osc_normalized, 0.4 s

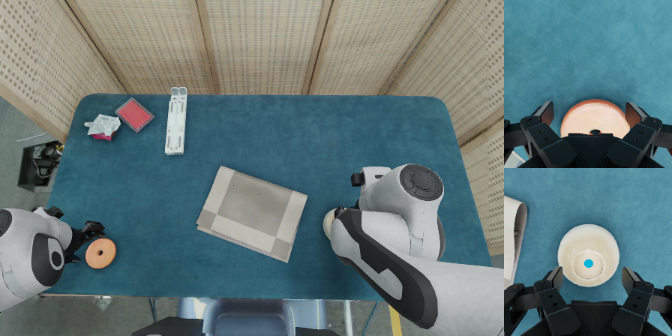R 406 -279 109, 2 -1 -100, 5 -100 1, 70. L 287 492 20, -1 0 -100, 80 -60 -1, 85. Camera 235 -10 864, 37 3 -93, 7 -100 -1

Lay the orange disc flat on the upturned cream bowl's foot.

[-0.084, -0.220, 0.210, 0.003, 0.003, -0.048, -0.64, 0.000, -0.001, 0.002, 0.000, 0.000, 0.000, -0.99]
